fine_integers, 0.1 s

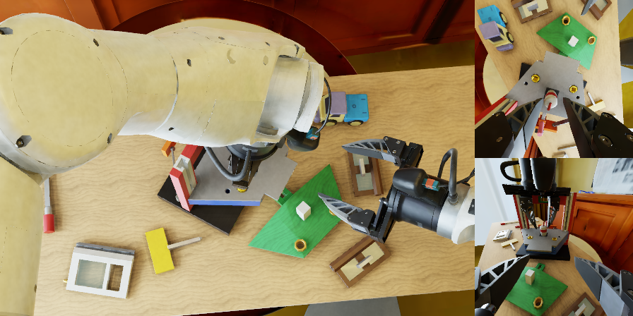R 330 -165 192, 50 78 -37, 84 -54 1, 78. L 379 -26 204, 3 10 -99, -94 33 0, 34. Camera 110 14 1064, 29 -4 -96, -12 -99 0
32982,-16456,19176,-19583,-10762,-13349,7809,37932,-2644,20422,-17665,24965,957,3413

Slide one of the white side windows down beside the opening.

32998,-16437,19197,-19596,-10761,-13344,7746,36025,-1661,22691,-18670,24150,876,3502
